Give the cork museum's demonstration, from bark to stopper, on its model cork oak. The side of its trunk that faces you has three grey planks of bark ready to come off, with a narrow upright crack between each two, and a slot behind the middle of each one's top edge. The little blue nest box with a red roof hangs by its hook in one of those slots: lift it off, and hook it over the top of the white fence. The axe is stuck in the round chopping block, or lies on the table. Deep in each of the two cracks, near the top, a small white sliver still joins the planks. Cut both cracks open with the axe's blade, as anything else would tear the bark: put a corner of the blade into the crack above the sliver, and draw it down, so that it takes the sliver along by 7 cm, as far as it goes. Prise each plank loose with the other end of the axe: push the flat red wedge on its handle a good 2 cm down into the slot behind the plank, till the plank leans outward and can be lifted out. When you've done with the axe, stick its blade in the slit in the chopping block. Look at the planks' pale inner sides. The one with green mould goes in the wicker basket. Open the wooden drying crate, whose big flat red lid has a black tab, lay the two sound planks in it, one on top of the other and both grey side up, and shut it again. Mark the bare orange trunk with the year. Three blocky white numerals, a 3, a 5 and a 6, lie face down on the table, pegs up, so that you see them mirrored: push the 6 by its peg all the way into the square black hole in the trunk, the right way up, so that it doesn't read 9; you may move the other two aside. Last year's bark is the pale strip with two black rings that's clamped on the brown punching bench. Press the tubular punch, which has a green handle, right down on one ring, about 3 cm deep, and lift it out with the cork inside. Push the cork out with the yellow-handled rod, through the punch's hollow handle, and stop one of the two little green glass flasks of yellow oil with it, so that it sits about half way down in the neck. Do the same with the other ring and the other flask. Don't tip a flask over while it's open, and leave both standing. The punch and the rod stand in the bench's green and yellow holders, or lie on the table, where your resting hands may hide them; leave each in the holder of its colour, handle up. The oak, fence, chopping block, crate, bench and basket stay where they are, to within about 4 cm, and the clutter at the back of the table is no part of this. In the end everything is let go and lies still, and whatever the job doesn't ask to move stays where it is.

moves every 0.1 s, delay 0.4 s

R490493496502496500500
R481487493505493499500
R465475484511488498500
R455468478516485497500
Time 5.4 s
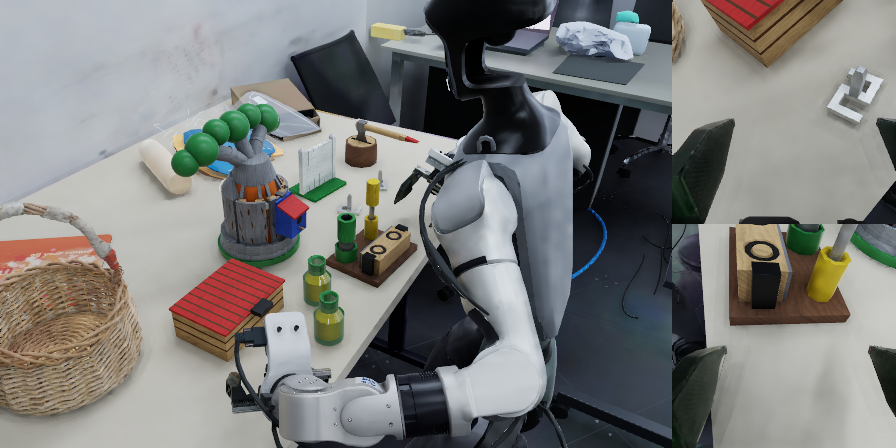C533 R536645477433547442430487570082e598613475 L476644377461557572592523532082e540612347

R450465468523482499495
R452466463526482500495
R458472462530482502493
R463478463533482503495
R469489472533484504495
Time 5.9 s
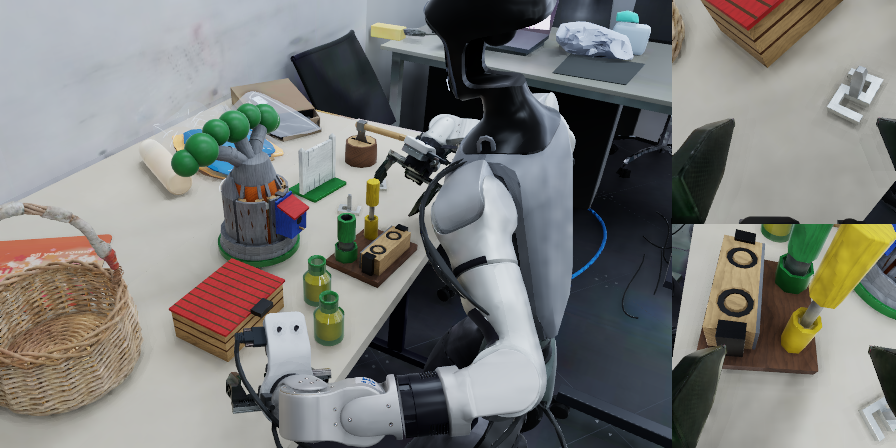C533 R522636471443556440420477555081e591610483 L476644377461557572592523532082e540612347

R473496480532485504500
R477503489532486504500
R477503494532485506500
R478505498532485506500
R477505501532484506500
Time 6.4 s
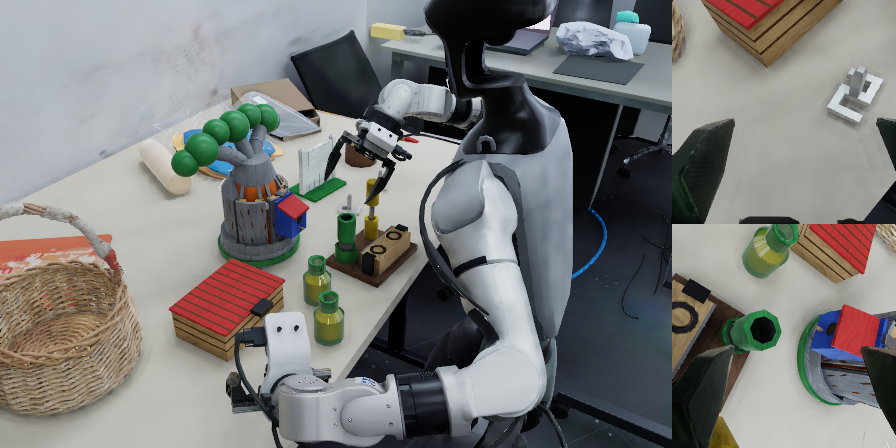C533 R504622454452576456413453512072e565602493 L476644377461557572592523532082e540612347

R478506503533482506500
R480507505533481505500
R482506506533480503500
R483505506533480502500e477476488
R485502507534481500500e476473486
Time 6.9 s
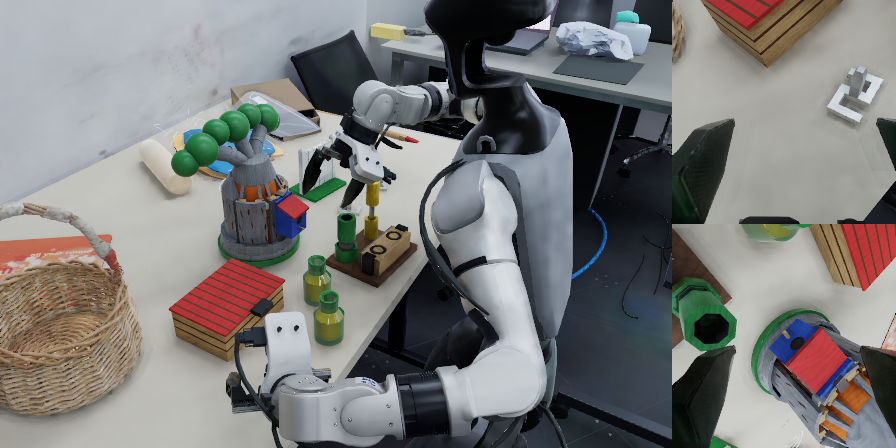C533 R495625450454587482420450467071e547595491 L476644377461557572592523532082e540612347

R488501508535482498500
R491501508530487497500
R491498508525491498500
R493495506514496500500e491486490
R493493504507498502500e496488495
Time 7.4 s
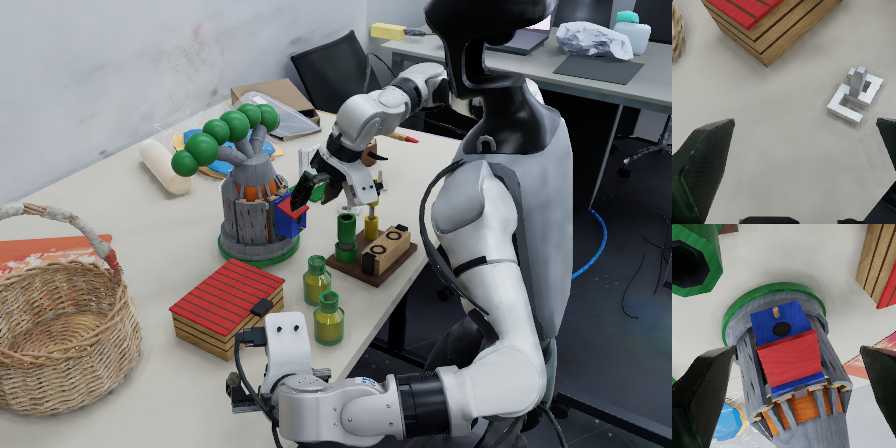C533 R490628451453588510439476424071e537587486 L476644377461557572592523532082e540612347

R495495503
R496496500
R495494500
R495493500
R495494500
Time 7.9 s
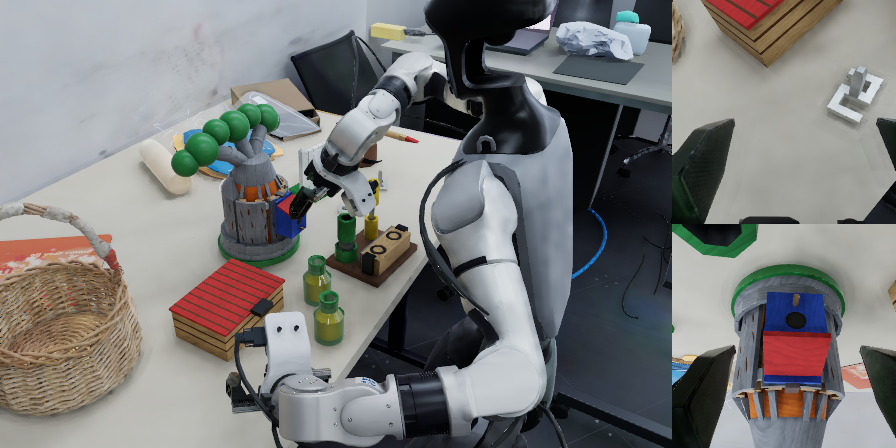C533 R488629453454585528449500414071e531582480 L476644377461557572592523532082e540612347

R496496500
R498497500
R499498499
hold
hold
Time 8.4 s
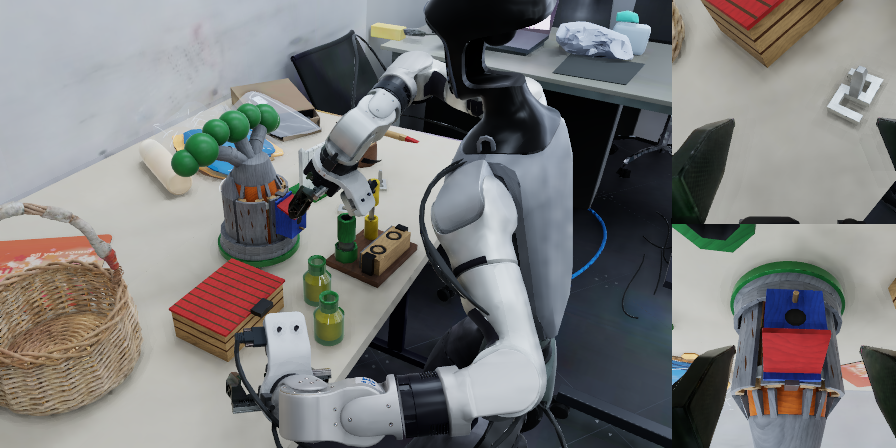C533 R488629453454584528448500414071e531581480 L476644377461557572592523532082e540612347

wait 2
R497507502
R493514504
R490520507501501500500
R489522508
R489522508e496505495
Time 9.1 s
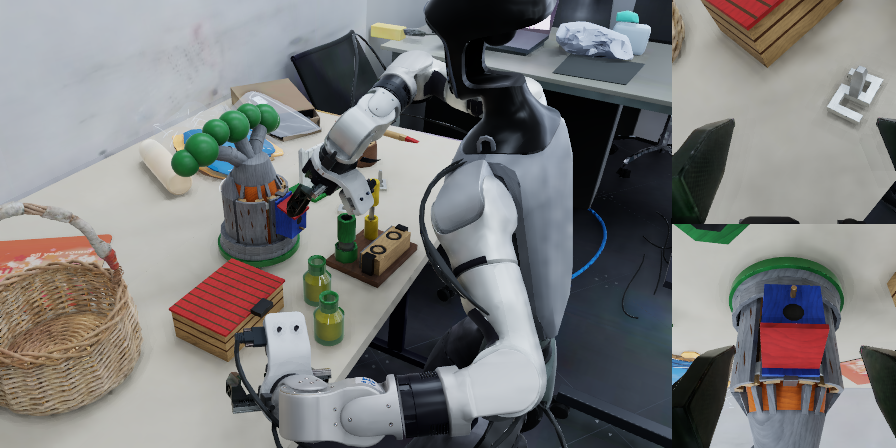C533 R487628453453584528448499414071e531581480 L476644377461557572592523532082e540612347

R489521509502501501500e496505495
R494514508
R497507505
R499503503501500500460
R500503503501500500460
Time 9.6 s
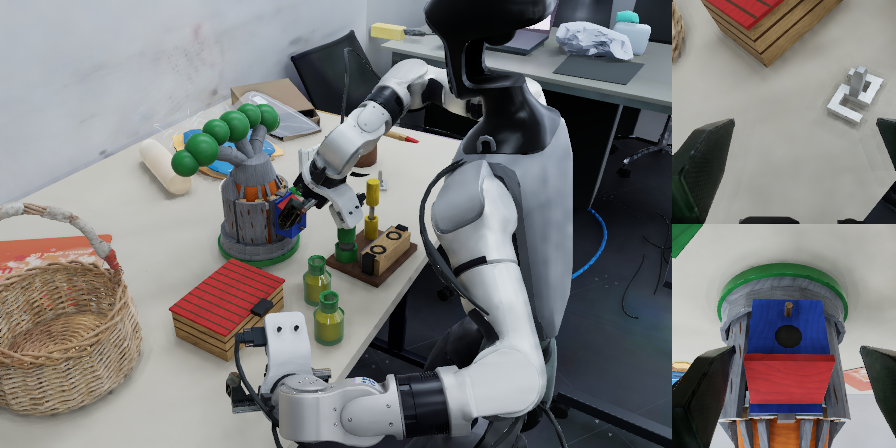C533 R483636455453584528448499415071e530584479 L476644377461557572592523532082e540612347

R500502502500500500460
R501502502500500500460
R501502501500500500460
R501502501501500500460
R501502502
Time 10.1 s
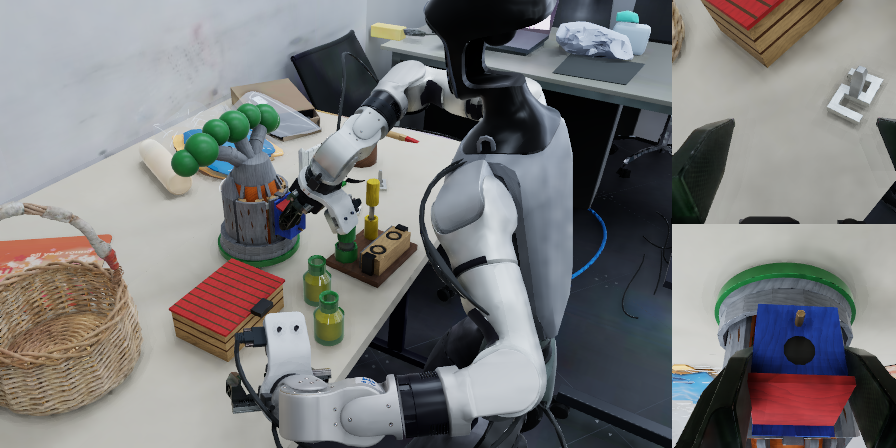C533 R482638456452583529447499415044e529585478 L476644377461557572592523532082e540612347

R501502501
R501502501
R501502501
R501502501
R501502501
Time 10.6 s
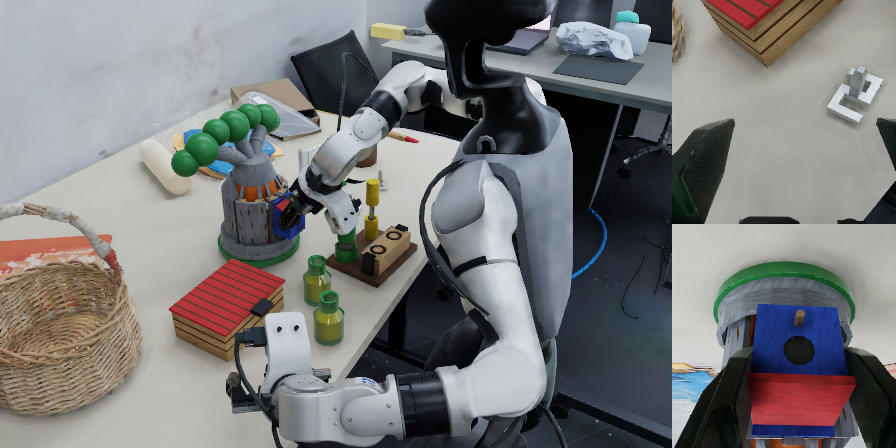C533 R481638456452583529448499415044e529585478 L476644377461557572592523532082e540612347

R501502501
R501502501
R501495501
R501489501
R500483500
R498478498
R508484501495499500490
R518490505490498499490
R524493516487498499490
R523494522486498500490
R517492533489500501490
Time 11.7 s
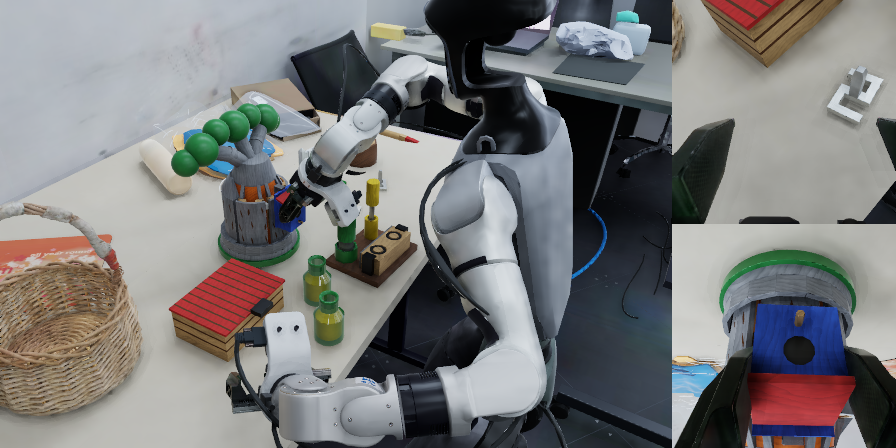C533 R482634457452583529447500415044e531582479 L476644377461557572592523532082e540612347

R512491537491501502490
R508494541494502502490
R506498545496503502490
R507505552500503501490
R509511561504504499490
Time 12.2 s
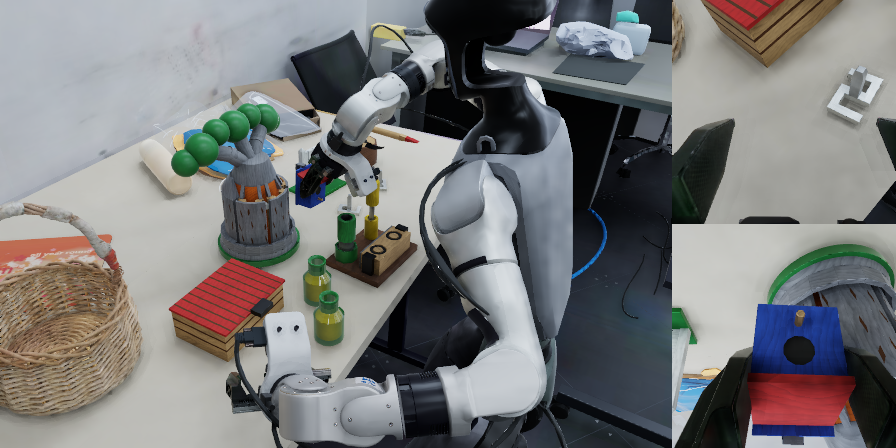C533 R490630470453586518445487417044e545579490 L476644377461557572592523532082e540612347

R511516566509504496490
R512518567511503495490
R510515558511503495490
R507511546510503495490
R503505526506502497490
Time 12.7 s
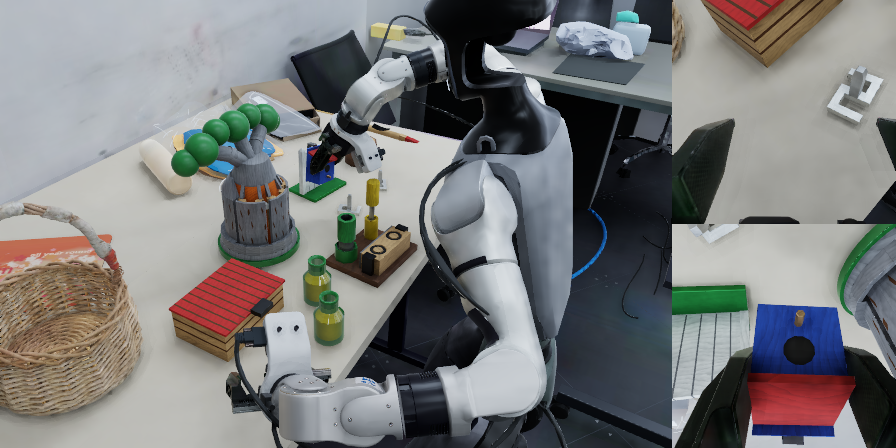C533 R494632493453586520440486421044e555577494 L476644377461557572592523532082e540612347

R502501513503501499490
R501499505
R500499502
R500499502
R500499502
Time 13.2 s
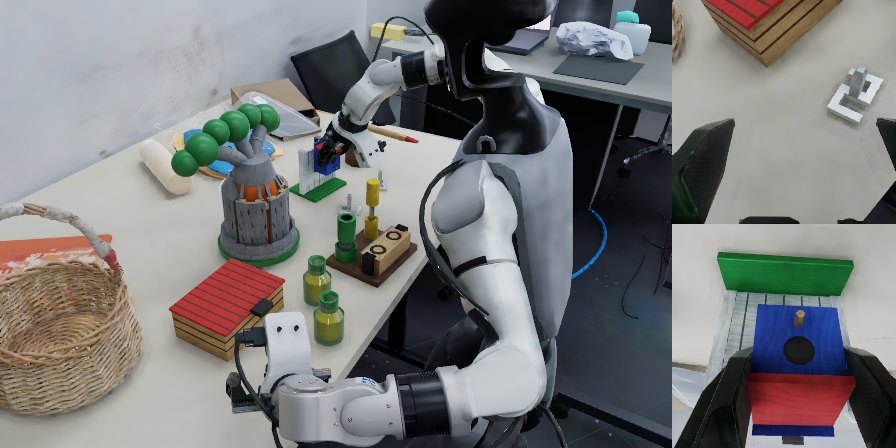C533 R497638513459585533438500422044e553579494 L476644377461557572592523532082e540612347

hold
hold
hold
R498502503
R496505506
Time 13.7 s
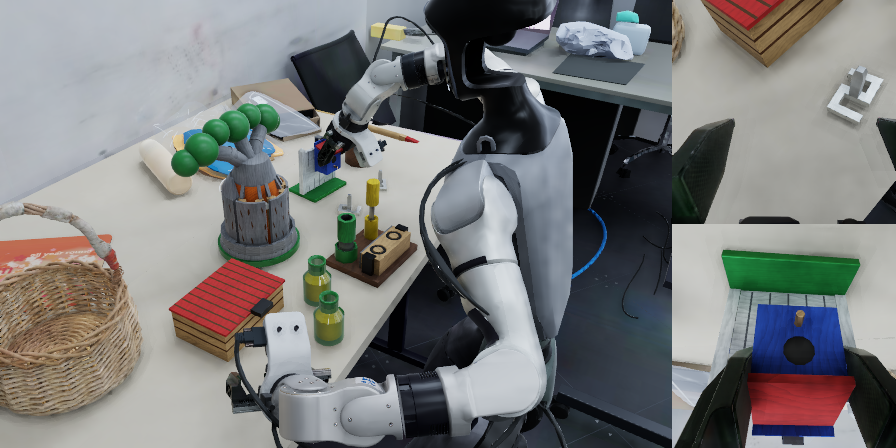C533 R497638513459585533438501422044e553579494 L476644377461557572592523532082e540612347

R496508505
R499511504
R500512502
R499512501
R499507500
R499503501
hold
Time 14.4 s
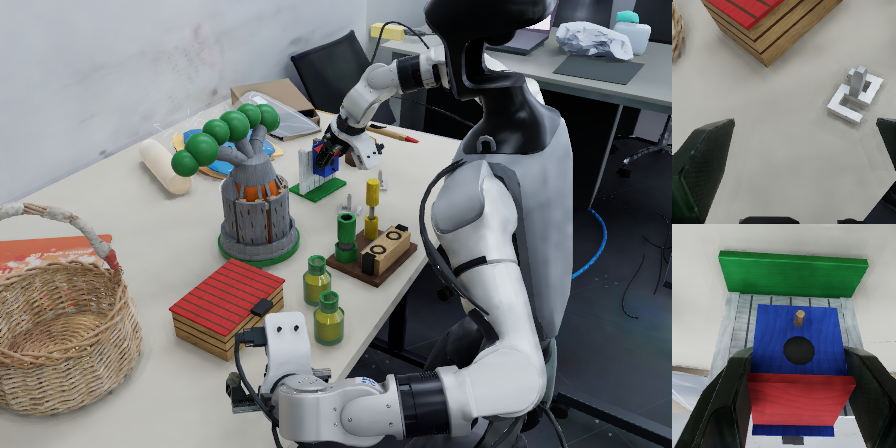C533 R496641515459585533437500422044e551581494 L476644377461557572592523532082e540612347

hold
hold
hold
R500500500500500501524
R500500500500500501524
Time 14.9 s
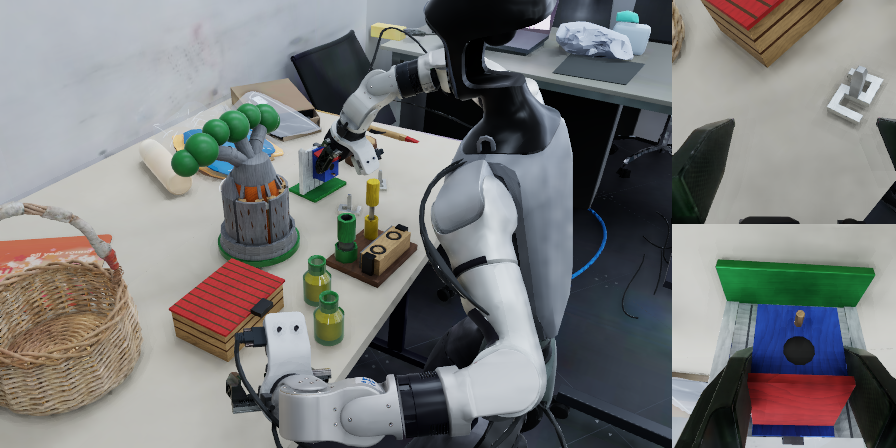C533 R496643515459585533437500422044e551582494 L476644377461557572592523532082e540612347

R500500499500500501520
hold
hold
hold
hold
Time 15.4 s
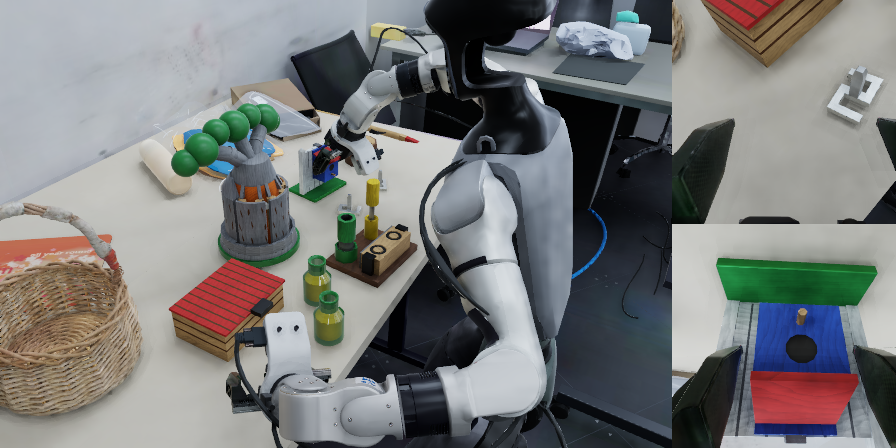C533 R495643515459585533437500422065e551582494 L476644377461557572592523532082e540612347

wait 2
R504491497
R509481493
R512472487
R512468481
R510477483496501504500
R507487486494505509500
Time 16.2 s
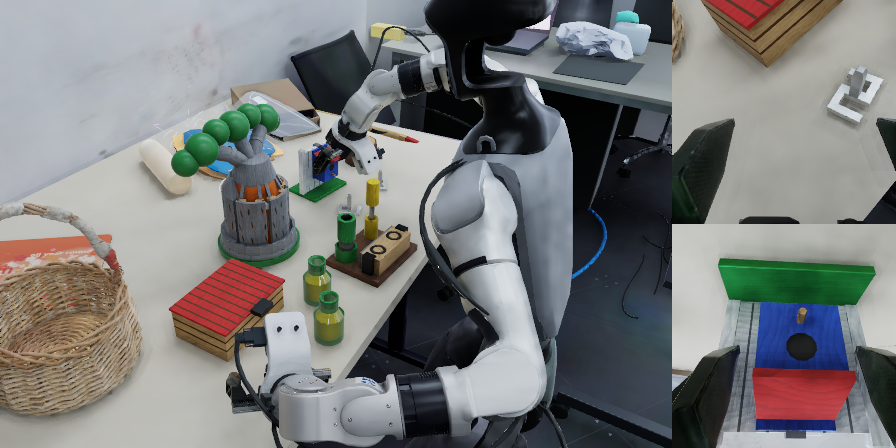C533 R497641515458584534437500422066e553581494 L476644377461557572592523532082e540612347

R508496493492509514500
R512499498491512516500
R525493502494511510488
R534486504497509504488
R543485510504504490484
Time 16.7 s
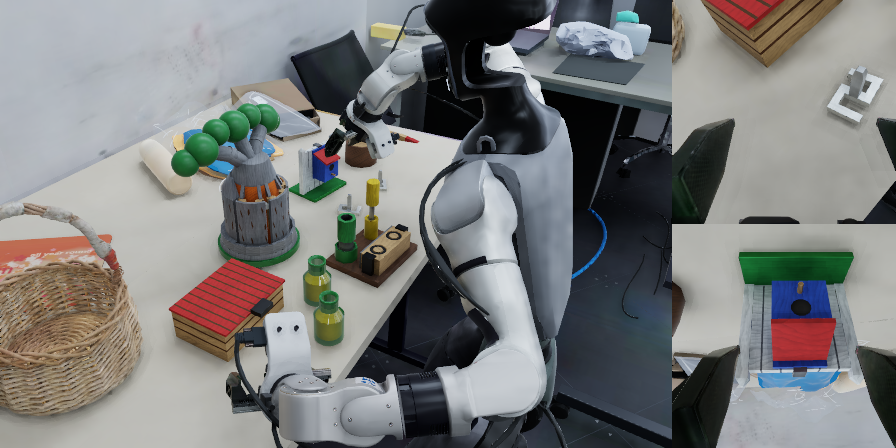C533 R503632512455582534433494426066e563575495 L476644377461557572592523532082e540612347

R547488514510500478490
R540494518513496469491
R535500524515496465495
R525504527515497464500
R519506528515498464500
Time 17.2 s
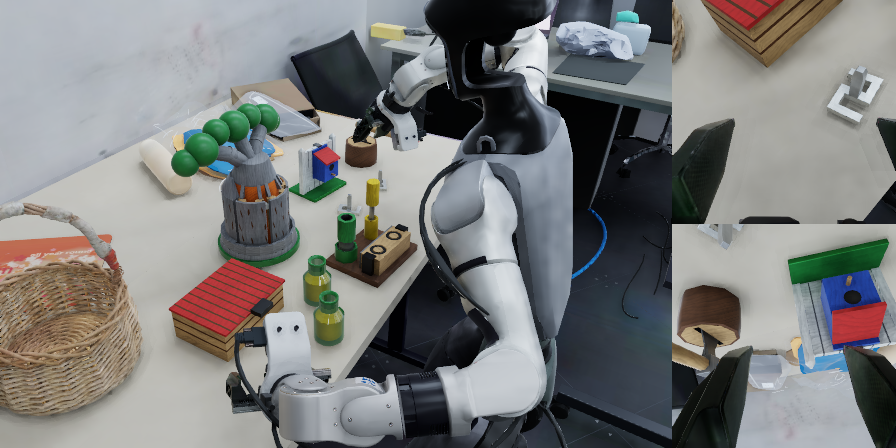C533 R517627516457581540423490437049e575573494 L476644377461557572592523532082e540612347

R514506525514498464500
R512504523514499464500
R510501518512500470500e463515498
R510498515510501476500e471513496
R508497510506501487500
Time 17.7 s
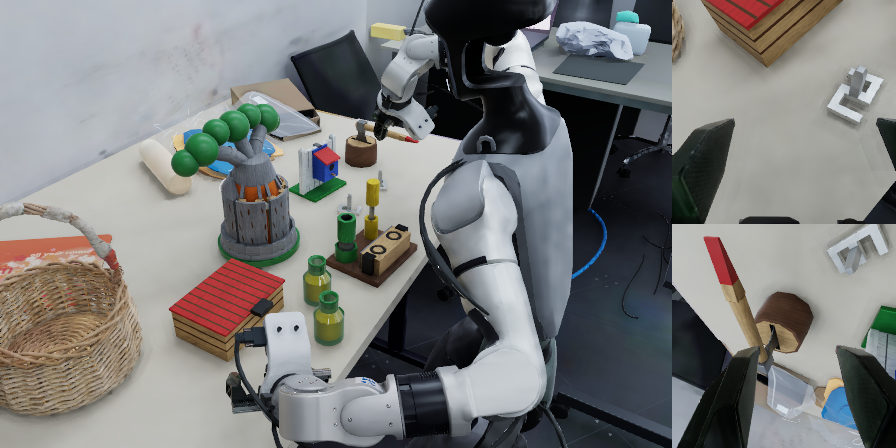C533 R527627526495582557436541435043e567573495 L476644377461557572592523532082e540612347

R504496506503501494500
R504497504502500497500
R502498502
R501499501
R501499501
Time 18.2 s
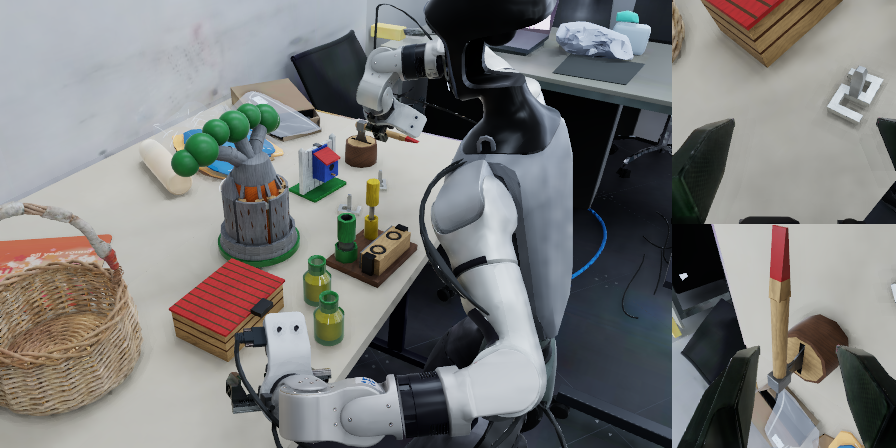C533 R529627531520571568455568442043e553578494 L476644377461557572592523532082e540612347

hold
hold
hold
hold
R502505506
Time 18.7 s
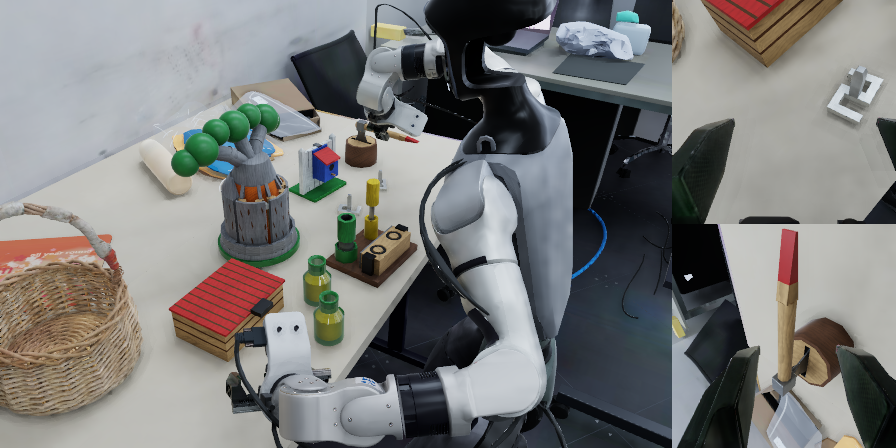C533 R530627531522570568456570443043e553578494 L476644377461557572592523532082e540612347

R504511512501500500500
R507516517502500500500
R508517519
R508516520503500500500
R508515520
R506509514
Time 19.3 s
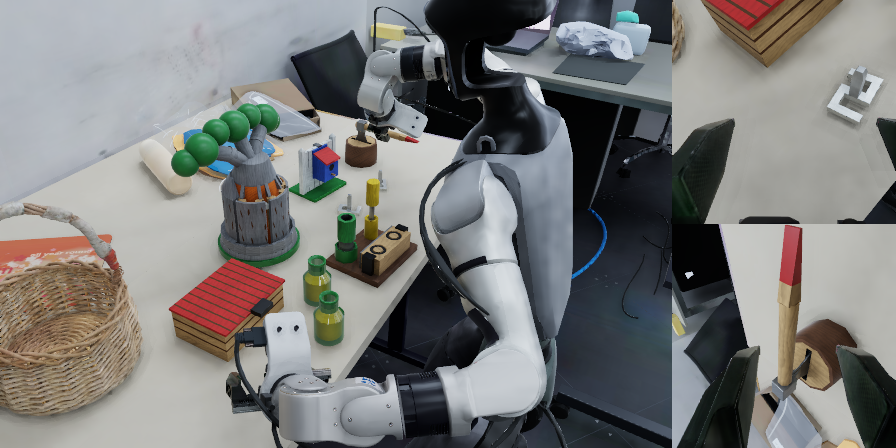C533 R530629534522569569458570443043e552579494 L476644377461557572592523532082e540612347

R504504508
R503502503501500499460
R503502502501500499460
R503502501500500499472
R502501501500501500487
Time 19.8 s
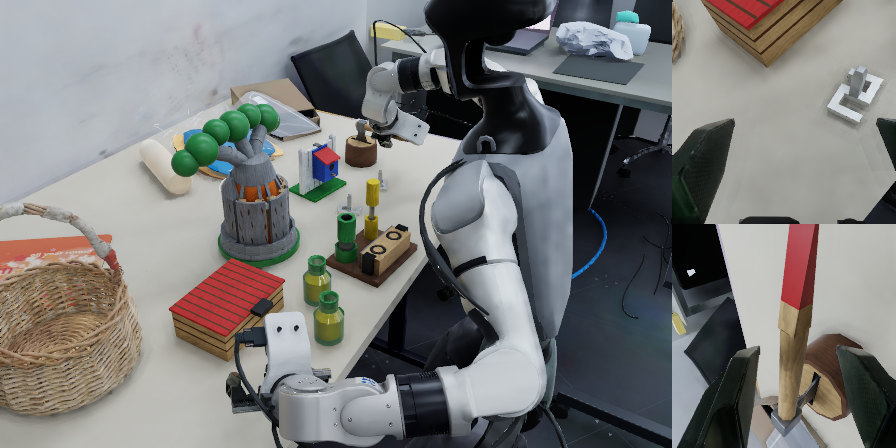C533 R532635540521567571458572444043e551583494 L476644377461557572592523532082e540612347

R502501500500501500487
R502501500500501500487
R502501500
R502501500
R502501500
R502501500
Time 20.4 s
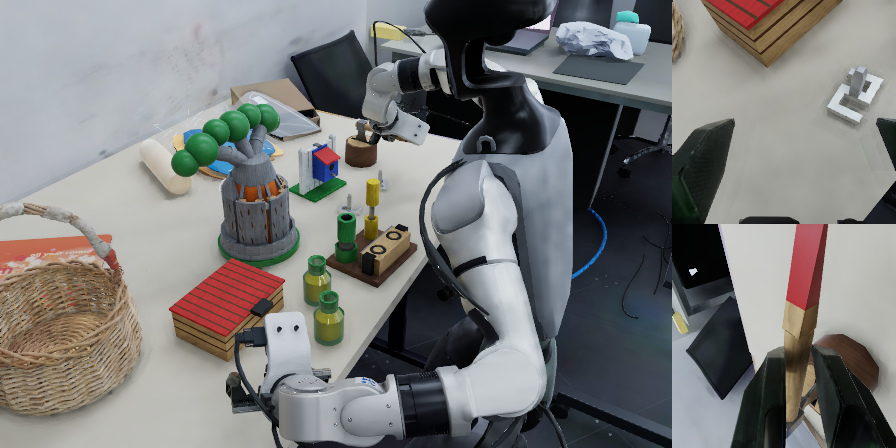C533 R532635541521567572458572445014e551583494 L476644377461557572592523532082e540612347

R502501500
hold
R501491500 L499496511501504502500
R501482500 L498492522501509503500
R499474500 L499485541502518506500
R497471501 L500480554502523508500
R492480497499502507490 L505475561503529509500
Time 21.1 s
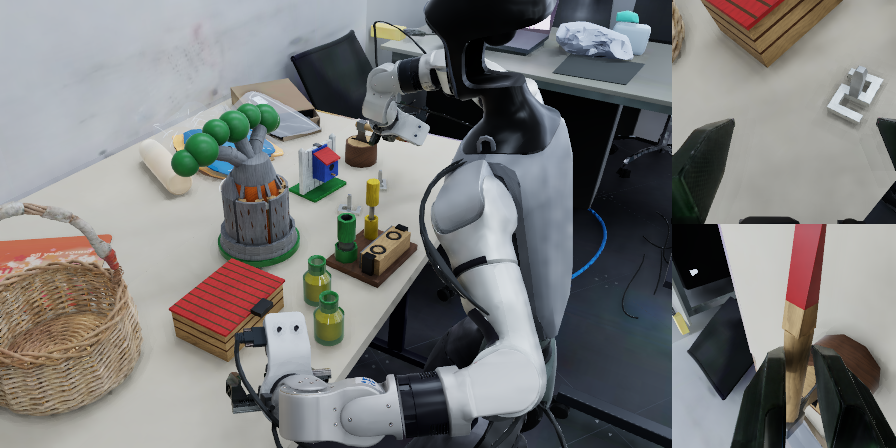C533 R533635541521567571458572445014e551583494 L476644377461557572592523531082e539612347

R486490492496504515490 L509472562502533510500
R476495483491507526490 L518472556502536510500
R468494477488510533490 L526474550503537509500
R463492471484512537490 L532478539503537507500
R460490468482513538490 L534480532502537506500
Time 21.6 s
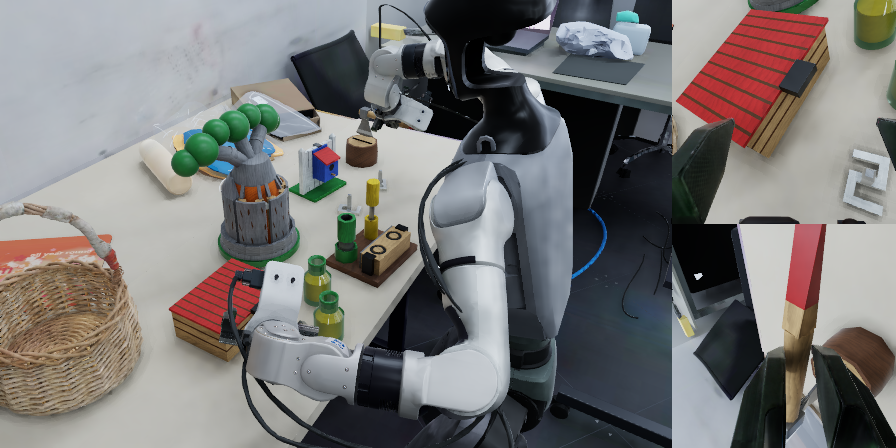C533 R534628540522568570455571445014e553579494 L475635398479551584594534503082e529613348

R460485466480514537490 L529486521501530505500e475488509
R460482463478515536490 L523490513501524504500e480486506
R462480460474515533490 L514496506501513501500
R464479457471515531490 L507497504502506500500
R467480453468514528490 L502499501
